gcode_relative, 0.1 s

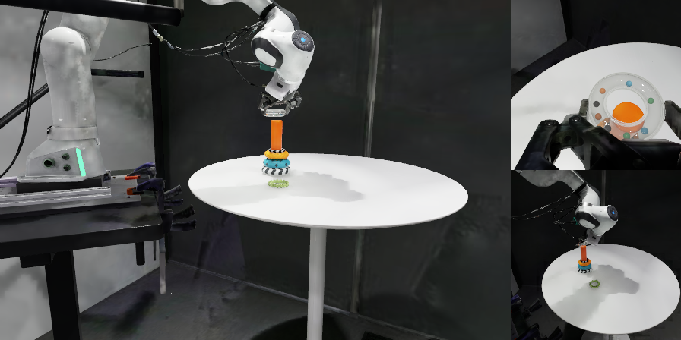R 634 113 223, 6 77 -64, 100 -7 1, 83. Camera 119 -1203 345, 31 92 -23, 95 -32 0

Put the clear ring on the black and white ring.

G91 G1 X0.0 Y0.0 Z0.0 A0.0 B0.0 C0.0 S43.2
